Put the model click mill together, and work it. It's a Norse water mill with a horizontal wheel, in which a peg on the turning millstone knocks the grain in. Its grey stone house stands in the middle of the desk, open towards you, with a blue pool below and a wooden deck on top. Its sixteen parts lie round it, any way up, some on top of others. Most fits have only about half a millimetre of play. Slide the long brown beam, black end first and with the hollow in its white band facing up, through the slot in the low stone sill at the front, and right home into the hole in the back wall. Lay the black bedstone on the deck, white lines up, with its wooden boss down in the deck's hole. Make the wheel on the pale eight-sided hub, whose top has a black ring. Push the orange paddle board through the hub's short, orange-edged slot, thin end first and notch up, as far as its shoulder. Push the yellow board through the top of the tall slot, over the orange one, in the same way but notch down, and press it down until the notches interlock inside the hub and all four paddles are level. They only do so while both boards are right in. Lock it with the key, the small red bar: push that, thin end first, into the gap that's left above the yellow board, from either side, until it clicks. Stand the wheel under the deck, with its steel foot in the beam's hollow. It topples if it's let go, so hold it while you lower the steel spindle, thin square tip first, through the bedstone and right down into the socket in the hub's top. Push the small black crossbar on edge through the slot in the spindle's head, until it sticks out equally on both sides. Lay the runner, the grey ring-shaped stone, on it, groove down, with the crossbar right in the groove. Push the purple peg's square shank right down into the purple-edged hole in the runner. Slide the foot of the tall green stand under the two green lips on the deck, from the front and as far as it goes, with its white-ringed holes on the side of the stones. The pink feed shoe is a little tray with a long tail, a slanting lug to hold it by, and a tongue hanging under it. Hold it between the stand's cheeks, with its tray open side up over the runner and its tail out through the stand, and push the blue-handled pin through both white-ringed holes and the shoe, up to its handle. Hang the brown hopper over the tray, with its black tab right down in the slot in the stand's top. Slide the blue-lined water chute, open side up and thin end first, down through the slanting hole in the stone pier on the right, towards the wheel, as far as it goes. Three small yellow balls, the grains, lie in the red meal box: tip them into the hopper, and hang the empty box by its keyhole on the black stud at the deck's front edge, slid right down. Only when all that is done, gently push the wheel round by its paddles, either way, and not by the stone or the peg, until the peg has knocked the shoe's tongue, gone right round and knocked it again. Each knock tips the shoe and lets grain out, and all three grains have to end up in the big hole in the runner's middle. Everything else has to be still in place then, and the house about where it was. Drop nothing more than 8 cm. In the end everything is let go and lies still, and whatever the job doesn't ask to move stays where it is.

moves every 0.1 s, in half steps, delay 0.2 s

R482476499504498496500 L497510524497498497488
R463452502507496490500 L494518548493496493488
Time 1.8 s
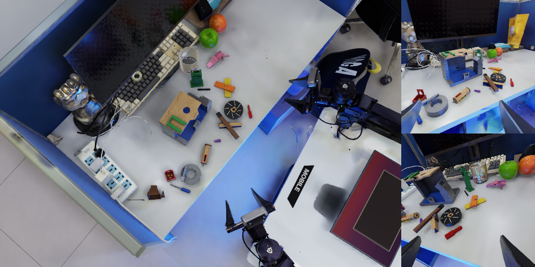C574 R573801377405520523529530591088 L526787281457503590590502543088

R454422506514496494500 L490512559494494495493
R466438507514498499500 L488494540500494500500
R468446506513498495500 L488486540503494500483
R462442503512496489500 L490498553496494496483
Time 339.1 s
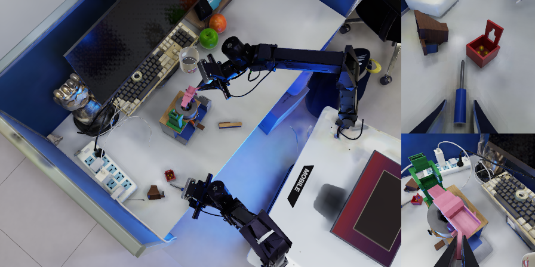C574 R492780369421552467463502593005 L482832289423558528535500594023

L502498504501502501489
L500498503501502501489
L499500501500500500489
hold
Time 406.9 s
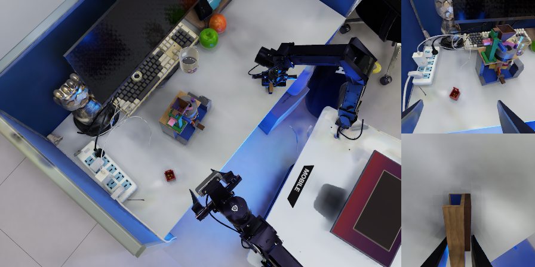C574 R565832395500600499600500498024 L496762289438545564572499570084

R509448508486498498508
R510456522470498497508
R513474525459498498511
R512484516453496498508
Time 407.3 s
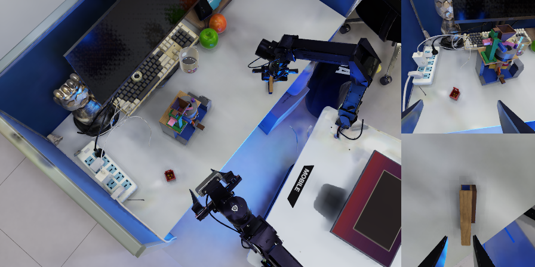C574 R563822397498600496600502499029 L496762289438545564572499570084

R511488512455494499500
R507488507459496501500
R506486503467496500500
R504490498473496500500
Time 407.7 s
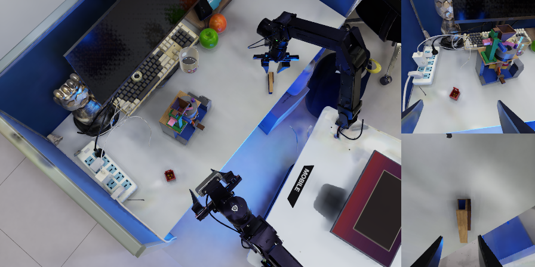C574 R565821405499596471600500498039 L496762289438545564572499570084

R506494497479498500500
R506498497482500499500
R503498500483500501500
R501496501480500501500
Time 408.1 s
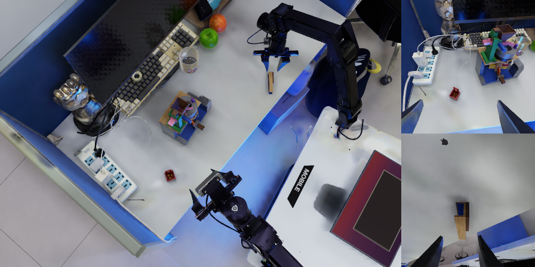C574 R565822407500591458600499499039 L496762289438545564572499570084

R503492497486500501500
R502490491490500502500
R502486491494500500500
R501486490
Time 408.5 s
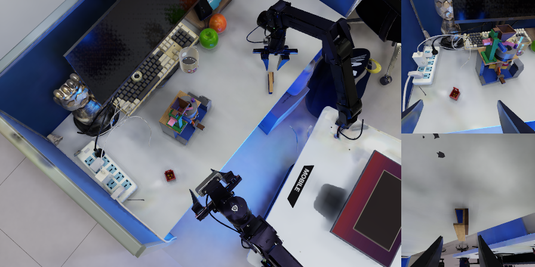C574 R565823408500588452600500499039 L496762289438545564572499570084

R501488490
R501488490
R501490493
R500494497
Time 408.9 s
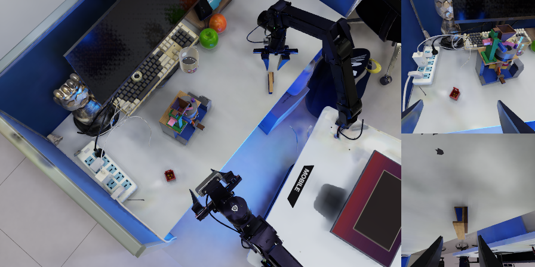C574 R566823408500587451600499499039 L496762289438545564572499570084

R499496499
hold
hold
hold
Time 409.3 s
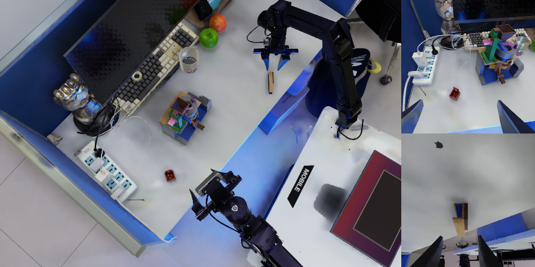C574 R566822407500587450600499499039 L496762289438545564572499570084

R499512489
R496524480
R494524483
R495520490
R498518493
R497518494
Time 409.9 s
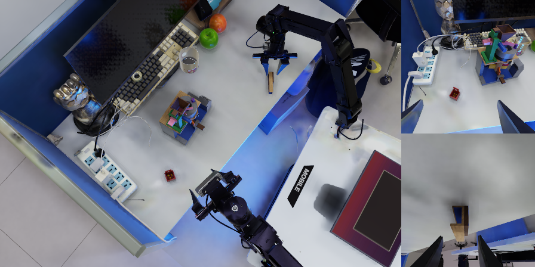C574 R566825404501586449600499500039 L496762289438545564572499570084

R497516494
R497512497
R498510496
R497512494
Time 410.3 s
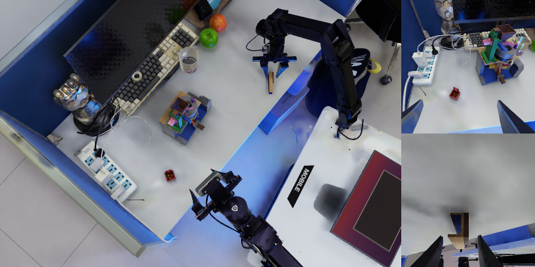C574 R565828402500586450600499500039 L496762289438545564572499570084

R497512494
R497508497
R499504501
R499502501501502501469
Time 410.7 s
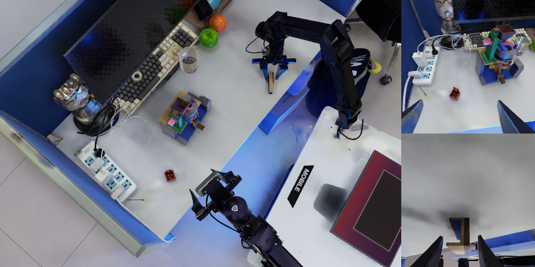C574 R565830401500586450600500500039 L496762289438545564572499570084

R499502501501502501469
R499500501500502500482
R499500501500502500490
R499500501500502500490
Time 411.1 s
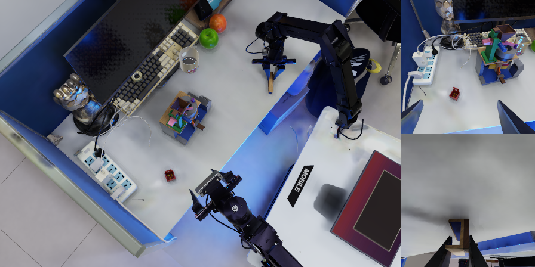C574 R565831401500587450600500499018 L496762289438545564572499570084

R501502501500500500490
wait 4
R500496500
R500490500
R499476499
R497466497
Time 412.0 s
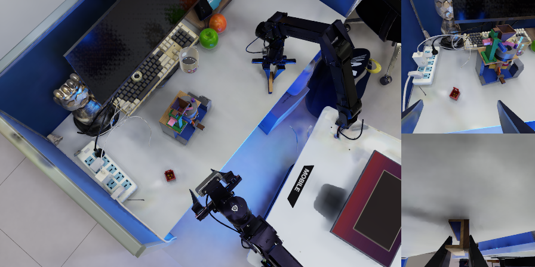C574 R565830401499587450600500499018 L496762289438545564572499570084

R474458493506500511490
R454456485512500522490
R440460483519500533490
R439468487522500536490
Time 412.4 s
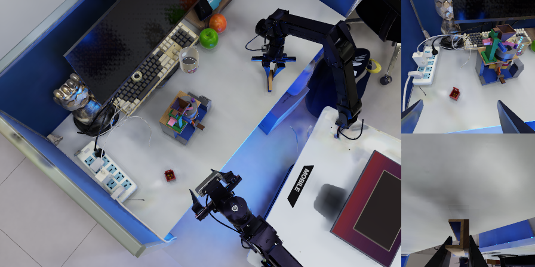C574 R562824401496588452600504499018 L496762289438545564572499570084

R440474492522502539490
R440476492522502539490
R442476493522502539490
R440476494523500540490
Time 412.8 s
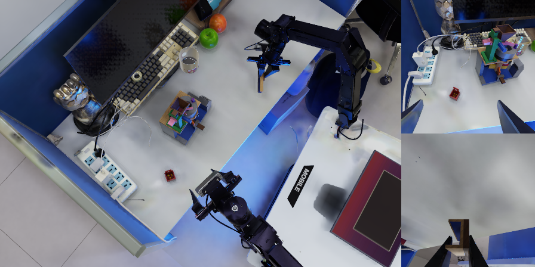C574 R552818397477590464597526502018 L496762289438545564572499570084

R442478496523500540490
R442476499523502540490
R442474499523502543490
R440472497523502543490
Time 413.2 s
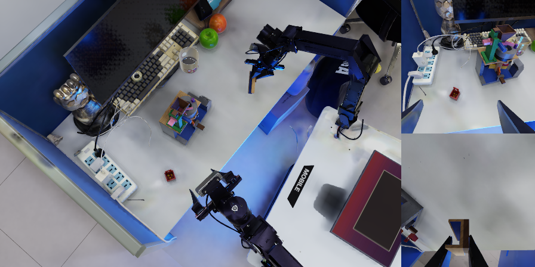C574 R544815395456587476588546507018 L496762289438545564572499570084

R440472497523500543490
R441470500526500543490
R441470500526502543490
R439466499526502543490
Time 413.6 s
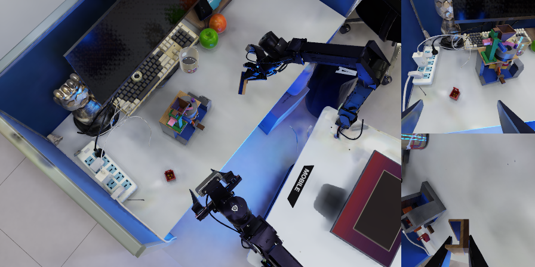C574 R535812393436576487575565514018 L496762289438545564572499570084

R439464499526504543490
R439462499526504545490
R438462497526502545490
R436462496525502544490
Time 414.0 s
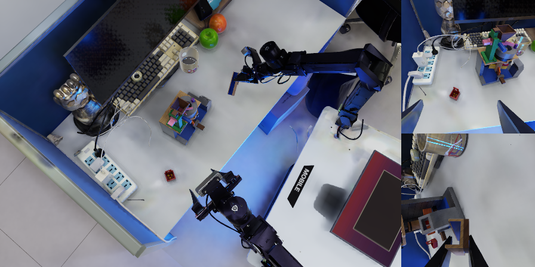C574 R526809391420560497558578524018 L496762289438545564572499570084

R440462494523504540490
R446462494522504536490
R465470500515504525490
R470474500512502519490
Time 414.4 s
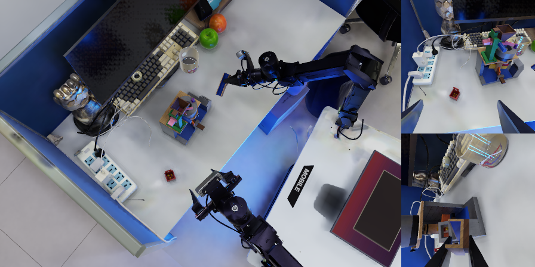C574 R516806388409541503539585535018 L496762289438545564572499570084

R470478500511502518490
R472478499511502518490
R474476498509502517490
R479478497508502512490
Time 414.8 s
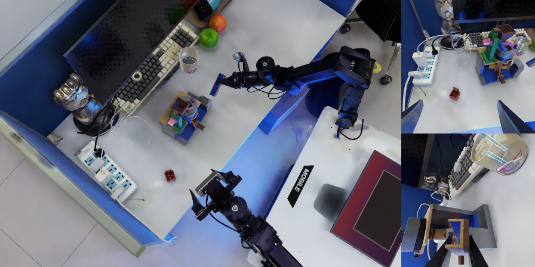C574 R511804386405532505532586539018 L496762289438545564572499570084

R480480495506502511490
R484484499506502508490
R487488499505502507490
R487490496503502508490
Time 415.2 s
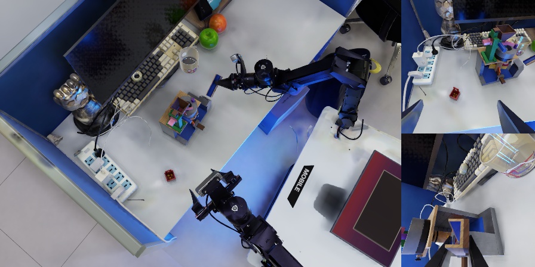C574 R508803385404528506528587541018 L496762289438545564572499570084

R486490495502502507490
R490486499502502507490
R492486503502504507490
R493486505503504506490
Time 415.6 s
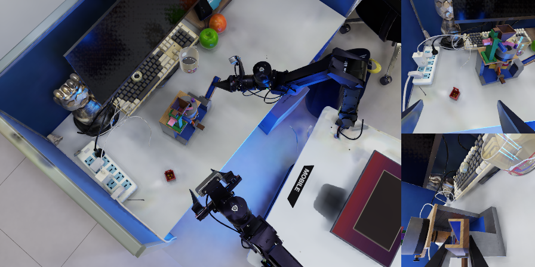C574 R507804384404528506528587541018 L496762289438545564572499570084

R494486503503502506490
R496488504503502506490
R494486503503502506490
R494488503503502506490
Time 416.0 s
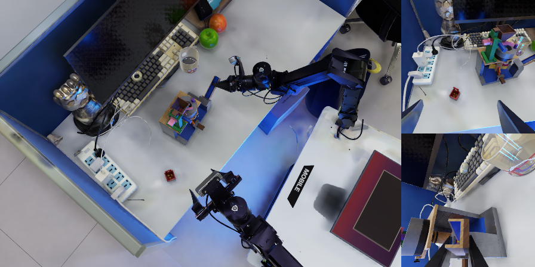C574 R507804384404528506528587541018 L496762289438545564572499570084

R496492502
hold
hold
hold
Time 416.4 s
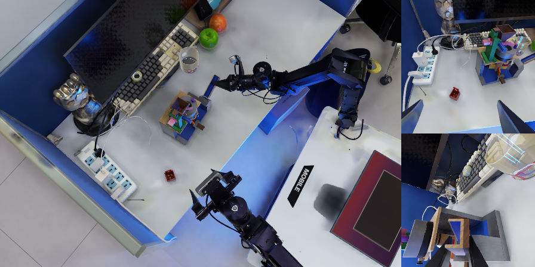C574 R506802384404525507526587542018 L496762289438545564572499570084

hold
R499502499
R498504496
R497506494
R495506493
R497504494
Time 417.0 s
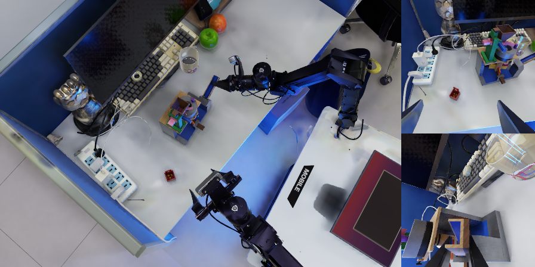C574 R506803384403525508526587542018 L496762289438545564572499570084

R497502494
R500506492499498499490
R502510489497494497490
R504512487496494496490
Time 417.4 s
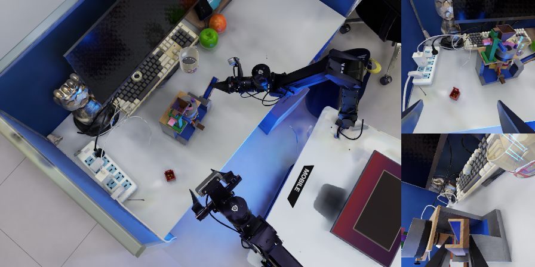C574 R505803383403525507526587543018 L496762289438545564572499570084

R498510490497498497490
R492508490500502500490
R494506492
hold
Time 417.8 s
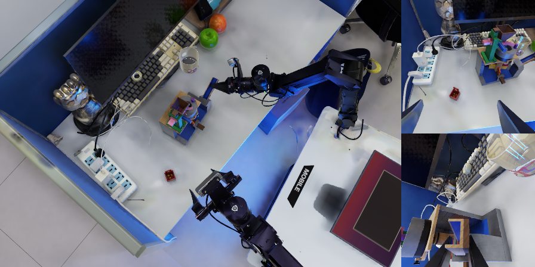C574 R504804382404525507526587543018 L496762289438545564572499570084

hold
hold
R498512485497496497490
R493524469494492495490
R487528461496494496490
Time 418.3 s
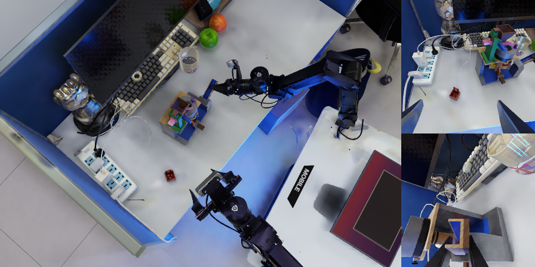C574 R504805381404525507526587543018 L496762289438545564572499570084

R487528461497496497490
R493522469
R496518475497496497490
R495518476498494496490
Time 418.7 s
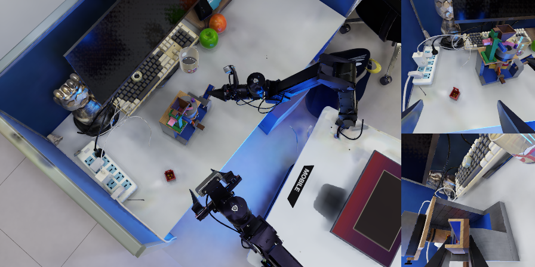C574 R501808376404525507526587542018 L496762289438545564572499570084

R499520475497492494490
R503520476495490493490
R503518476495490493490
R503518476495490493490
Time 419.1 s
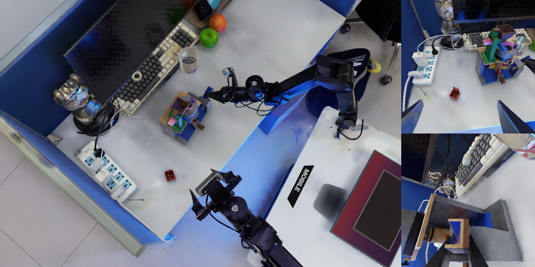C574 R500809375404525508526587542018 L496762289438545564572499570084

R502510489497496497490
R500502500499500499490
hold
hold
R500504497
R500504497
R501504499
R501502499
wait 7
R500500500
R500500500500500500514
R500500500500500500510
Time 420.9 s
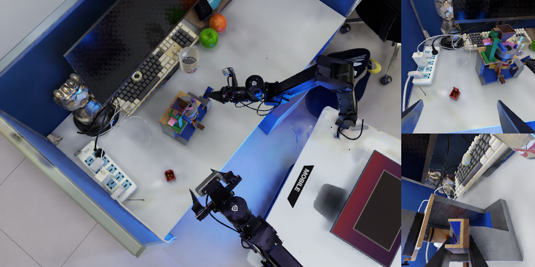C574 R500809375404526508526587542018 L496762289438545564572499570084

R500500500500500500506
R499494504
R499494504
R500496503
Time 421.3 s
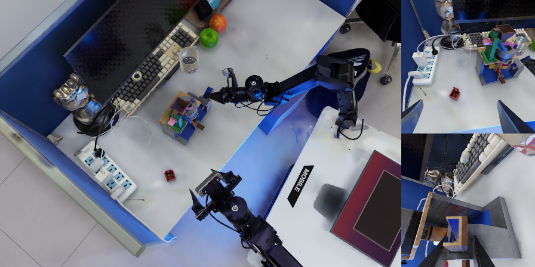C574 R501809375404527507527587541028 L496762289438545564572499570084

R520490502
R541486497
R549480496
R549480496
R547470502508496500500 L487528499500504500490
R544460505517494496500 L476556500499508501490
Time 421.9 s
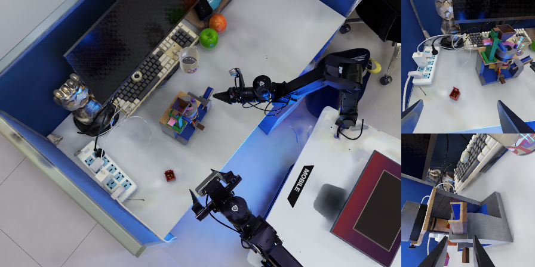C574 R508808374404527507527587541028 L496762289438545564572499570084

R544458505522494493500 L470568503499512501494
R530482500515496492500 L483536506500510503500
R524488500517496491500 L483532506502512504485
R527482503522494490500 L478546504500516503485
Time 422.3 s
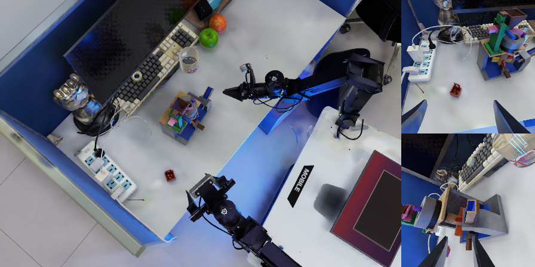C574 R516799375404527507527583549028 L492773288441548566574499567075

R529470504526494492500 L473566503499518501492
R520484502518494492500 L485538505500514503500
R520488502518496489500 L485534508502514504494
R523482505521496489500 L478548507502516504494
